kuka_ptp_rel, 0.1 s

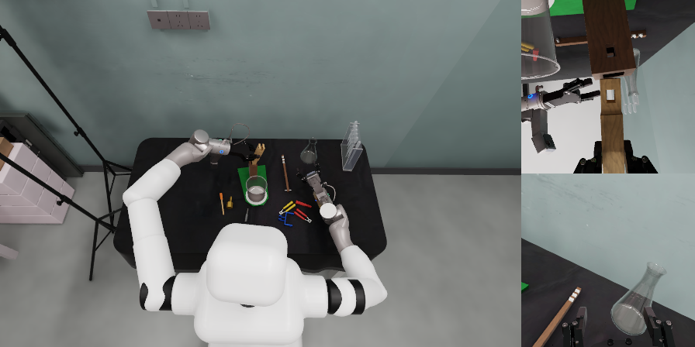R joints 12 35 -28 -80 16 -6 -1, 605 -229 110, 94 31 -12, 33 -89 32, 70. L joints -90 23 112 -48 103 3 51, 599 -1 217, 20 -85 -48, 98 18 10, 24. Camera -128 -15 1243, 52 0 -85, 2 -100 2

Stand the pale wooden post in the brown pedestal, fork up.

R: GRIP(69.5)
L: PTP_REL {A1 0.55, A2 -1.30, A3 -0.19, A4 2.86, A5 -0.83, A6 -0.80, A7 2.06}
L: GRIP(18.5)
